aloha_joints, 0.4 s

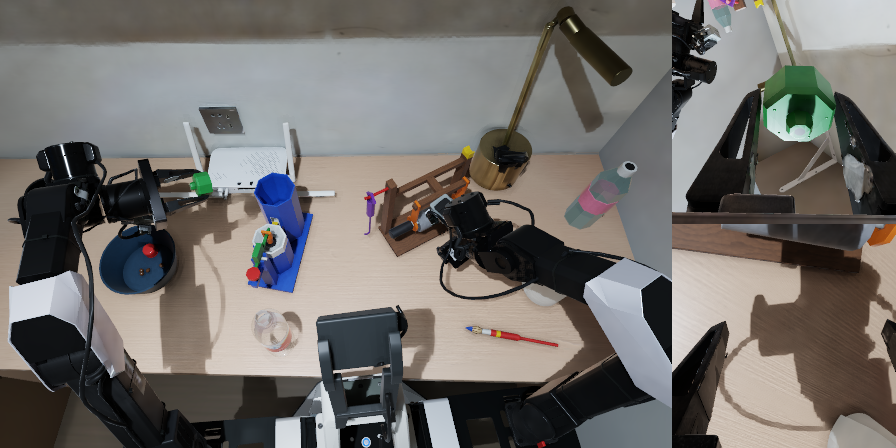R joints 25 89 -55 19 -19 -12, 327 -235 117, 56 -4 -83, 42 -85 32, 83. L joints 10 108 -113 53 -70 -107, 392 227 306, 33 -89 -33, 92 22 33, 36. Camera 1 15 851, 47 -1 -88, -12 -99 -5
[0.179, 1.878, -1.972, 0.922, -1.221, -1.865, 0.36, 0.435, 1.546, -0.960, 0.323, -0.333, -0.202, 0.82]

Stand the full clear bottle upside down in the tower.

[0.179, 1.878, -1.972, 0.922, -1.221, -1.865, 0.16, 0.602, 1.627, -1.104, 0.431, 0.038, 0.461, 0.82]
